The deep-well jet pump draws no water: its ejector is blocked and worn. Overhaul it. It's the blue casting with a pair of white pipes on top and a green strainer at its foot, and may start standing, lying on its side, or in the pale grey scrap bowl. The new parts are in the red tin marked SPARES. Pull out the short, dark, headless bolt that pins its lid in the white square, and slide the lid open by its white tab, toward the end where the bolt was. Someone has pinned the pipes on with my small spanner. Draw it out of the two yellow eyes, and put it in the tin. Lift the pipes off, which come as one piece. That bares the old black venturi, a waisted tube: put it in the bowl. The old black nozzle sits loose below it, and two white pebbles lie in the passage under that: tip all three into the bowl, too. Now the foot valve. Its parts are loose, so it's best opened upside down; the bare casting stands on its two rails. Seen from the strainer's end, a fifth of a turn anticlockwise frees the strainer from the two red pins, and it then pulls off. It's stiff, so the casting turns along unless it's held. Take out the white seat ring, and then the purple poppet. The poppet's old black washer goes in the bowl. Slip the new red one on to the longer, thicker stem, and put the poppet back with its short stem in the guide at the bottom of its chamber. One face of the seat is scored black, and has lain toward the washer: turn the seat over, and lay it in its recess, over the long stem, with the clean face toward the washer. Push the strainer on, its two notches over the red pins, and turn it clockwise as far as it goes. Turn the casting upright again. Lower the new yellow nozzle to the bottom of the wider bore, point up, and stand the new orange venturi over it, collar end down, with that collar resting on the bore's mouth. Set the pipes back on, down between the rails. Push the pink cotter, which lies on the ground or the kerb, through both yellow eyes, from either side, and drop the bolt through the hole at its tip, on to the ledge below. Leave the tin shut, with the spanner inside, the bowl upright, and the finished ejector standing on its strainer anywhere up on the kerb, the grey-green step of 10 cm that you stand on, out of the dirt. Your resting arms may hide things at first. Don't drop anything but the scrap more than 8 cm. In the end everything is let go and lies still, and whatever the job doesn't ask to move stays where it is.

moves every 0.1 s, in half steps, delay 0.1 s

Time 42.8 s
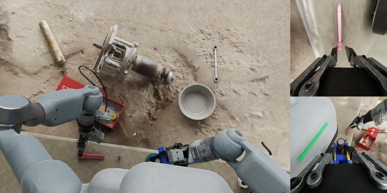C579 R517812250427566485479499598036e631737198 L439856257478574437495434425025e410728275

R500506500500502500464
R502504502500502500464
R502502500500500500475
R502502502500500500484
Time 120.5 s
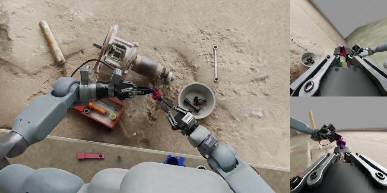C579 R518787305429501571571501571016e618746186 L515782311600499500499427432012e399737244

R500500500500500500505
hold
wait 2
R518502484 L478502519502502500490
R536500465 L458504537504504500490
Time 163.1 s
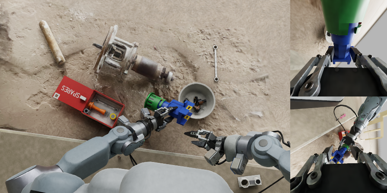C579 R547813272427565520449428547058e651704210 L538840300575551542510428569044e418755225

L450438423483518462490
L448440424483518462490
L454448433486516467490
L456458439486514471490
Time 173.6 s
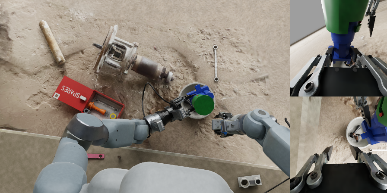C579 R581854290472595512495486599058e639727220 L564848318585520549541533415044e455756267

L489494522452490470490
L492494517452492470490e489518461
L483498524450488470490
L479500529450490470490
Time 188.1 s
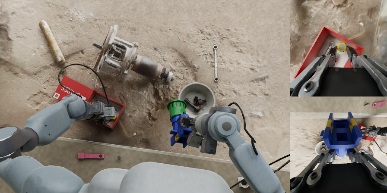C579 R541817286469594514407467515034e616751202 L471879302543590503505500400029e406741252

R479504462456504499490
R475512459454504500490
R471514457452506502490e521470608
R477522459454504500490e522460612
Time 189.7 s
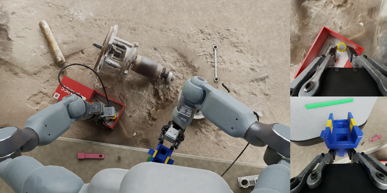C579 R522830256461557428412500547034e607743255 L471879302543590503505501400029e406741252

hold
hold
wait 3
R500506500
R500512500
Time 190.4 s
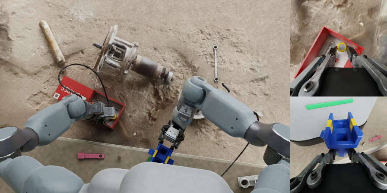C579 R522830256461557427412500547034e607743256 L471879302543590503505501400029e406741252

R500516500e493486525
R502512500e498478532
R506512501500496498490
R506516501
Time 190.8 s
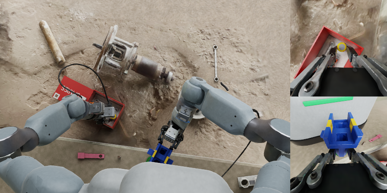C579 R522832256461556427412499547034e606741259 L471879302543590503505501400029e406741252

R500514500
R502512500e495480529
R500510498e496474535
R508512501
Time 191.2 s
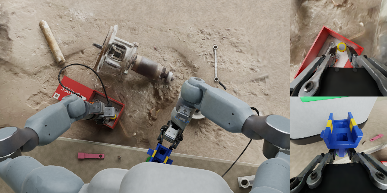C579 R521834256461556427411499546034e604740262 L471879302543590503505501400029e406741252

R508512501
R500510500
R500512500e492488519
R502512498e491484523
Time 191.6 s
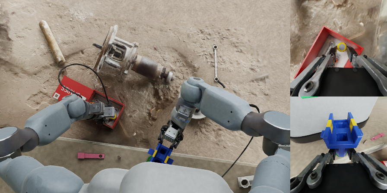C579 R522835256461556427411499546034e603738265 L471879302543590503505501400029e406741252

R508514499
R500500500500500500490
hold
hold
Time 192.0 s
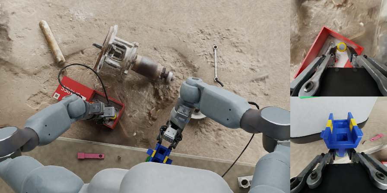C579 R521835256461555426411499546034e602736267 L471879302543590503505501400029e406740252

hold
R500502500500500500522 L500476500
R500502500500500500522 L500452500
R502502500500500500520 L502438498
R504502500500500500507 L501438494
R504502500e497488512 L507428489496500499490
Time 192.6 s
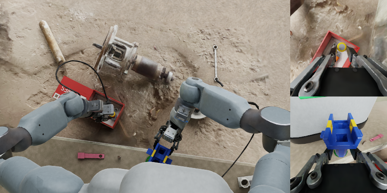C579 R520835256461555426411498546054e602736267 L471870303543590504506502400029e400735252

R504504500e498486514 L507418489494498497490
R508506501 L525418493479484480490
R506504499 L540424495464470468490
R514490518 L536432500460466467490
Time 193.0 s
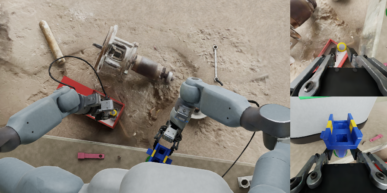C579 R520835256460555426411498546054e602734269 L476853302552586498514489402029e395729250

R523476538 L528438501460466469490
R531468555 L528442499460466467490e506516481
R533466558 L530442496459466465490e509522477
R527444559492512501476e517462520 L534442496461466460490
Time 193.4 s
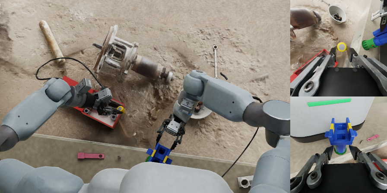C579 R524829262461554426411498546054e603730271 L484839303573567491529456415029e395730248

R519422558481524506476e524462515 L532442496465468458490
R516412548471534508482 L532444494466470456490
R507410537465540510494 L531444492468470456490
R498406531461544513500 L534444494470470453490
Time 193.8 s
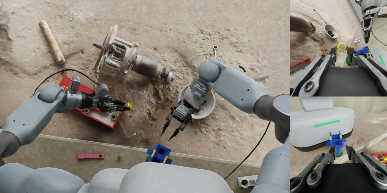C579 R525814272446541426419501559032e607725273 L491826304590542495528431433029e397734244

R501408528461542511500 L533444492472470451490
R505420522461540511500 L533446492474470449490
R500428518461540511500e553498457 L533446492474470449490
R498448516459542511500e551524437 L529456492479474458490
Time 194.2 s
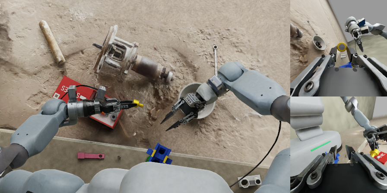C579 R523792280419512443445516582031e617719271 L500811305599503514509411455029e402742236

R489458524460546517500 L523464491482480466490
R489484522460544517500 L511480493490490481490
R490502519458544515500 L505496491495498495490e510510485
R492524519457544513500 L497502494e505504491
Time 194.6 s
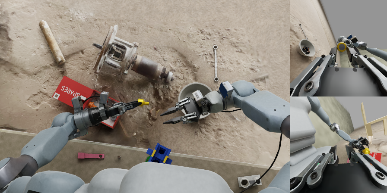C579 R521784286404489473470536588031e624725258 L504804304596486526496407465029e407747230

R492538519458542515500e499566424 L499500494
R492558519460542515500e482576420 L501502494
R493570525458546515500 L501502494
R491576521457546513500 L499502494
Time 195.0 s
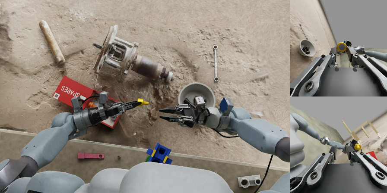C579 R519791292404475509492559580031e623737245 L504804304596486526496407465029e407747229

R490578517457544513500 L499502494
R494566513465536512500 L499502494
R493556509471530510500e466544438 L499502494
R499532506484516504500e482526456 L499502494
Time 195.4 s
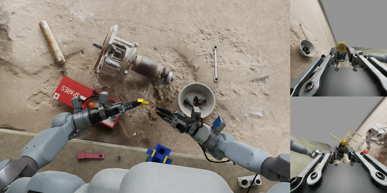C579 R517804297414473543506579561031e616747234 L504804304596486526496407465029e407747229

R502512498494506501500 L500502496
R504504501
R501502496
R499502494
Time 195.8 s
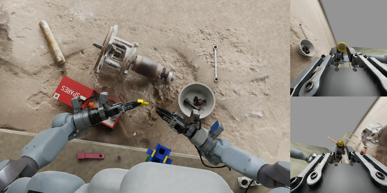C579 R517807298417474549508582557031e615750229 L504804304596486526496406465029e407747229

R500502496
R500504496
R500504496
R500502496
R500502496
R500502496
R500502496
R500502496
R500502498
hold
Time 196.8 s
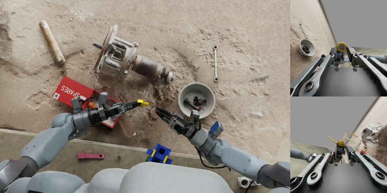C579 R517807298417474549508582557031e614750230 L504805304596486526496406465029e407747229

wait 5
R478494515500498500500
R455486530500496500500
R453482530
R464484520
R479492509
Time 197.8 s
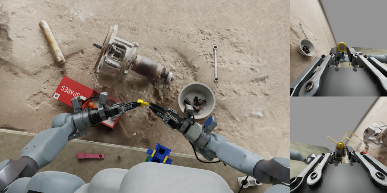C579 R510805302416475548508582557031e612751232 L504805304596486526496406465029e407747229

R487492506
R494496503e495506495
R496496500e495506493
R498498502500500502470
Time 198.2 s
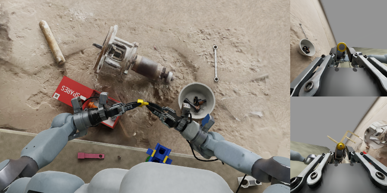C579 R508804303416475547508581557031e611751233 L504805304596486526496406465029e407747229

R498498500500498502469
R500500500500500500480
R500500502500500500488
R500500502500500500488
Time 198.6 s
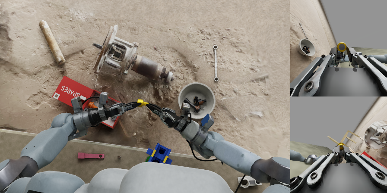C579 R508804303416474547507581558012e611751232 L504805304596486526496406465029e407747229

R500500502500500500489
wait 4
L502500500500500498515
L502500500500500498515
L500500498500500500514
L498502498500500502505
hold
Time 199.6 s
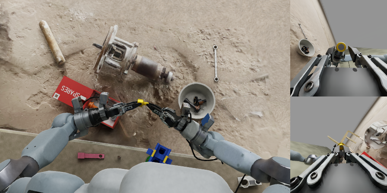C579 R508804303416474547507581558012e611751233 L504804304595485526495406465043e408748229

hold
hold
R531494506502498500490 L473508493
R560490513504496498490 L446510486
R556496497518482486490 L420530488491492509482
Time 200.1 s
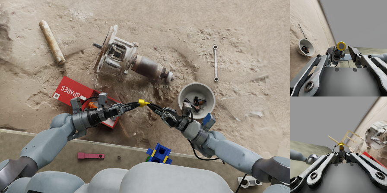C579 R511803303415473546506581558012e612750234 L501804303596485526495407465043e406746228

R529498472533466476490 L412542493484484516482
R512500464541460471490 L425556499471472526487
R512500466541460471490e519466542 L443562509462464533500
R512500462539458473490e519464540 L454556506460464533500
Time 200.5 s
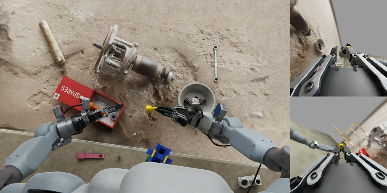C579 R516803297404481519502565576012e617744241 L485815304591505542514403481026e399739221

R512496466539460475490 L457552509462464533500
R508496465541458473490 L455554512460466533500
R508496463539458473490 L457554511456468534500e485472463
R508492463539458475490 L454554516454472532500e495486478
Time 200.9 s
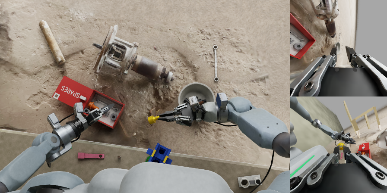C579 R518804289401501486488542590012e621735249 L473830306571543556540410518026e392729212

R507494459539458475490 L456552519453474528500
R505492459539458475490 L454556522449478526500
R505490459539458475490 L453556524447480525500
R505490459539458475490 L454552532446482521500
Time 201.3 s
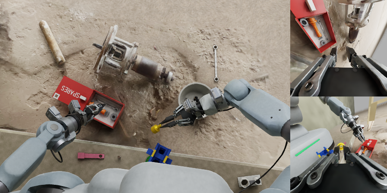C579 R520805282410524464469524592012e625725256 L463843307550573546550432553026e391729211

R505490457539456475490 L451556530444484519500
R505490455539456475490e510456519 L449562530442484519500
R503490457539456475490e506462517 L447564531440484517500
R501488458537458475490 L455554528449488514500
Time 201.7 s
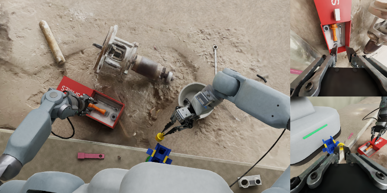C579 R523806273435556450442506581012e628713263 L452856309532594510549474583026e400740228

R499488456539456475490 L455546528457488513500
R502490453539456475490 L473528513477492509500e545524557
R502490451537456475490 L491510509494496503500
R503492457532462480490
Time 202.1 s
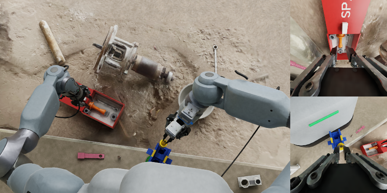C579 R524806266463581454421499562012e626706269 L446863313525596489545498589026e410747244

R501492462524466483490
R503496477513482490490
R499496488504494500490e498506500
Re505510493
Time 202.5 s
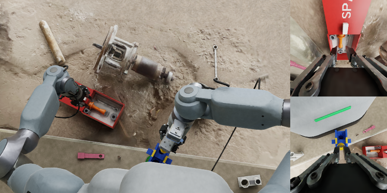C579 R524805261479590462412499547012e622703274 L446863313525596489545498589026e411747244

hold
hold
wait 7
R488502481 L498500502500504502500
R477504462 L499500504500506504500
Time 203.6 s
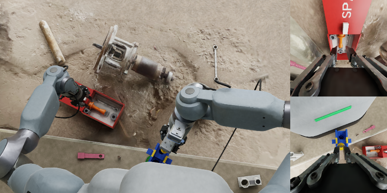C579 R524805260479590462412499547012e622704274 L446864313525596489545499589026e411747244

R465506446500498498490 L500500504500504504500
R464508440
R470516451
R482526466
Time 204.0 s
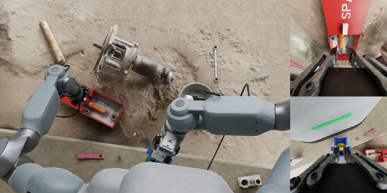C579 R519806252480590462412500547012e619707275 L446864313523597488547499588026e411747245

R492532485
R500536496
R502524502
R502510500
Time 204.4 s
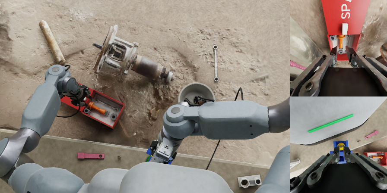C579 R517812248480590462411500546012e616711275 L446864313523597488547499588026e411747245

hold
hold
R498508500
R498514502
R500514502
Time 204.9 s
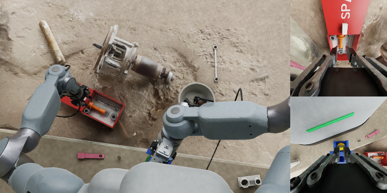C579 R516813248480590462411500546012e616712275 L446864313523597488547499588026e411747245

R502516502
R500516500
R500514500
R500514500
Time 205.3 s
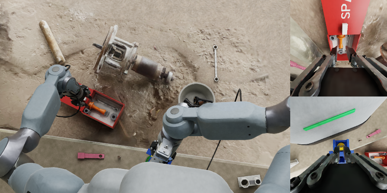C579 R517816248480590462411500546012e615713275 L446864313523597488547499588026e411747245

R500516500
R500514500
R500514502
R500516502
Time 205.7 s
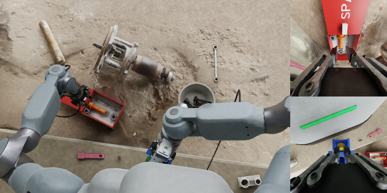C579 R517818248480590462411500546012e615714275 L446864313523597488547499588026e411747245

R500514500
R500514500
R500516502
R500514502
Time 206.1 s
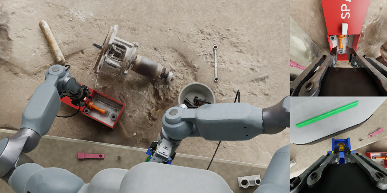C579 R517821248480590462411500546012e614716275 L446864313523597488547499588026e411747245

R500514500
R500514500
R500514502
R500508502
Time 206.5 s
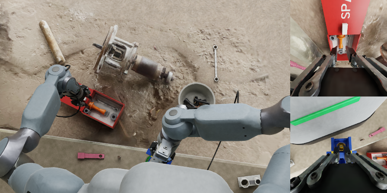C579 R516823248480590462411500546012e613717275 L446864313523597488547499588026e411747245

R500504502
hold
hold
R500502500500498500514 L500500500513510504500
R500502500500498500505 L502500500526520511500
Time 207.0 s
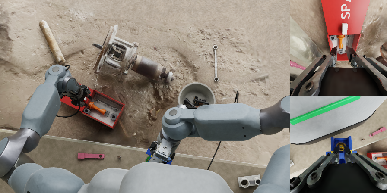C579 R516824248480590462411500546013e613717275 L445864314522597490548498588026e410747244

L509500491536532514500
L517500488542538517500
L516500484542540517500
L522500481542540517500
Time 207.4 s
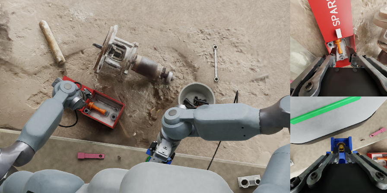C579 R516824248480590461411500546015e613717275 L445864316510598514567483572026e404744235

R502476502 L514500484542540517500
R502450502 L518502480540542517500
R508426499500504504540 L512504480538544517500
R516420496499508506540 L514504480536546516500
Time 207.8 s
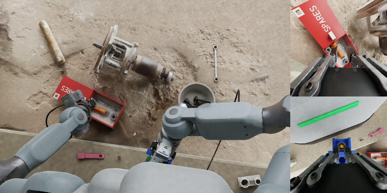C579 R517820248481590461411500546016e614715275 L447863316505591540585475546026e399740228

R563458486492526515530 L508506483532548518500e491490479
R601498482487540526511 L504508483528550519500e494494485
R630524472481548526500e644466307 L502508484526550519500
R625524471481548526500e604462314 L498508486525552519500
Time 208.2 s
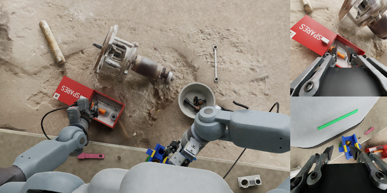C579 R531812246460583462423491563055e636706255 L451862315515577561598480501026e397737224

R626528477485548522500 L498510486521554520500
R629530480486546518500 L497508492519554522500
R630532476487542510500 L497506494515556522500
R634534478488538503500 L499504494513556523500
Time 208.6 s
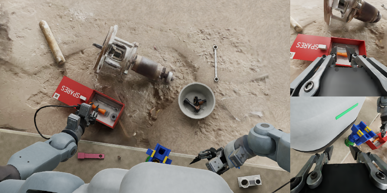C579 R555816242436571471448488585055e651697225 L453862313530571564592497460026e394734227

R632530478492534499500 L496504499511556523500
R634532478493532493500 L501504496507556525500
R632532476494528487500 L498502498506554530500
R630530476496524480500 L500502500502552532500e491482527
